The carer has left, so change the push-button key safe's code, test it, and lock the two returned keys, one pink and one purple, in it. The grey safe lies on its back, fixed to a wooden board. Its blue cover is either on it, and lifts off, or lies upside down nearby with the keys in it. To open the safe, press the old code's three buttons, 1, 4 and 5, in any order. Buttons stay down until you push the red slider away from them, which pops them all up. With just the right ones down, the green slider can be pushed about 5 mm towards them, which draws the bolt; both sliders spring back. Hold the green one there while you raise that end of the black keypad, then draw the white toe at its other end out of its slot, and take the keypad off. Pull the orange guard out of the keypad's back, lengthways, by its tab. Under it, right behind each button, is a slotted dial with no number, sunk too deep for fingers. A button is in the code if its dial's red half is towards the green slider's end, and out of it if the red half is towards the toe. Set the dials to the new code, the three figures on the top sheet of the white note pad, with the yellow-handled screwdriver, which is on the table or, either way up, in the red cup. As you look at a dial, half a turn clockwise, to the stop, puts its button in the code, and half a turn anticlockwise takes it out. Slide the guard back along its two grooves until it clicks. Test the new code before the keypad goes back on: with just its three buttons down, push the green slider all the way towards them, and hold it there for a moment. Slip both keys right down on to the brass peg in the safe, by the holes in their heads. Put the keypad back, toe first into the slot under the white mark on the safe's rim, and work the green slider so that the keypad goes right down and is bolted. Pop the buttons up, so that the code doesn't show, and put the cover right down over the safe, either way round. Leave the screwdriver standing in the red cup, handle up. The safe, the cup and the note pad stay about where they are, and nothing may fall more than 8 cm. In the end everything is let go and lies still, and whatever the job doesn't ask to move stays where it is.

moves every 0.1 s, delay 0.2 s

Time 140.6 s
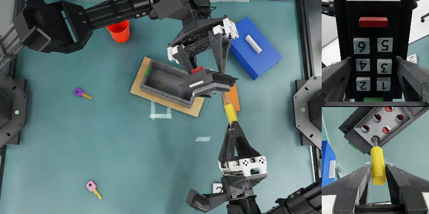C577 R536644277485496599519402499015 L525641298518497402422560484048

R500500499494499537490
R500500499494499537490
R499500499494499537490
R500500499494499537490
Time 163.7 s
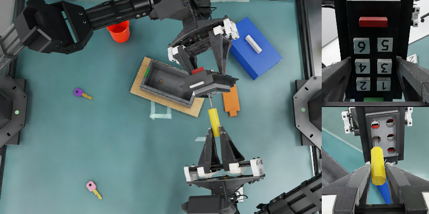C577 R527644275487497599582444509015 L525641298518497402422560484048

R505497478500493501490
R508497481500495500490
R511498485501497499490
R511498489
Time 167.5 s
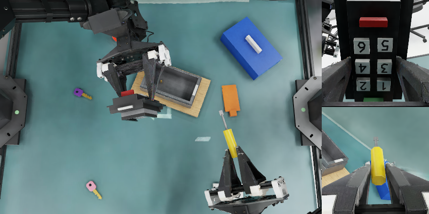C577 R535644266481505598576437518015 L485638283514498401406530486048

R496501518491505493490 L466503483499502509490
R495501521489506493490 L461502479499502511490
R496501518492505495490 L471503485499502509490
R495501517492505495490 L470503484498502509490
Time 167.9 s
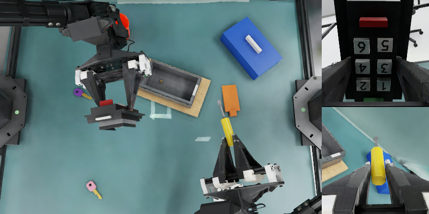C577 R534643271486514598573434520015 L476638279513498401404524487048

R495501517490504494490 L466504482498502511490
R494501521488505494490 L460503479498503512490
R495500517491505496490 L470504484499503509490
R494500517490505497490 L470505483498503509490
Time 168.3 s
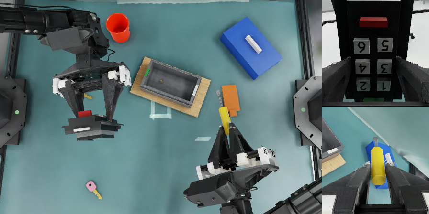C577 R532644277493525596569432523015 L465637274512498401402515487048

R493501516488504497490 L466505482498502511490
R492500520487504497490 L461504479498503513490
R493500516490504498490 L470504484498503510490
R492499521487505498490 L483506491498502507490
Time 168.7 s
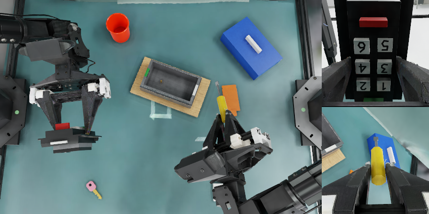C577 R531644284500539592567431529015 L453636267511498401401505489048

R490500527483505497490 L492506497499501505490
R487499536479506498490 L495506499499501504490
R485499540478507500490 L496506499499501504490
R488499526485504501490 L496506499499501504490
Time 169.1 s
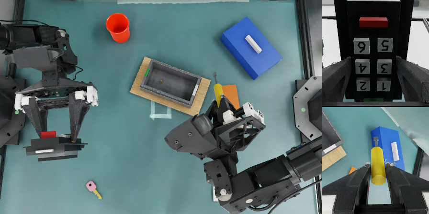C577 R529644292506552585566434536015 L450636265510499401401502490048

R483501522486502502490 L496506499498501504490
R475502521483500503490 L498505500498501503490
R477501520486501503490 L499504500
R474501525486501505490 L499502500
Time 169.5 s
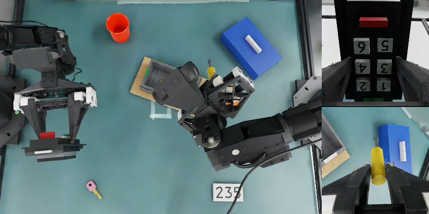C577 R525644302510567573567441545015 L449637265510498401400501490048

R469503523485498505490
R469505523486498505490
R468506526487498505490
R465507526487496506490
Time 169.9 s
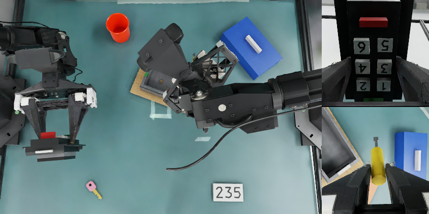C577 R517643310506579560569453555015 L449638265509497400400499491048

R464507527487495507490
R464507529489495508490
R463507529490494509490
R462507530490493509490
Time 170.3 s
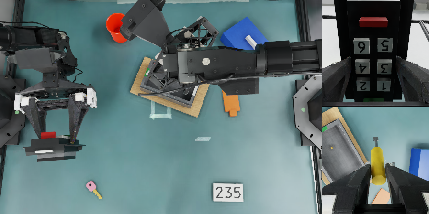C577 R506645320497588547569468565015 L449638265509497400400499491048

R472505520493495507490
R473505520494495507490
R468505523494493509490
R463505529494492511490
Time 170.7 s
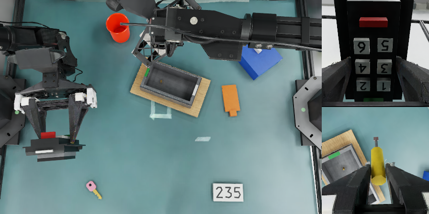C577 R497646328487592538567479572015 L449638265509497400400499491048

R473504523496495508490
R473504523497495508490
R470503520497493509490
R470504522498493510490
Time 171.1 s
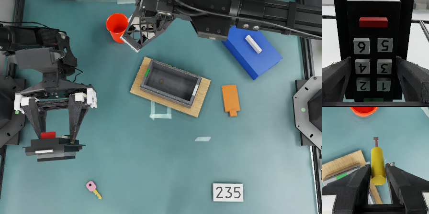C577 R490647335478592533563488577015 L449638265509497400400499491048

R475503522498495509490
R481502516498497507490
R484505511499498504490
R485507508499498502490
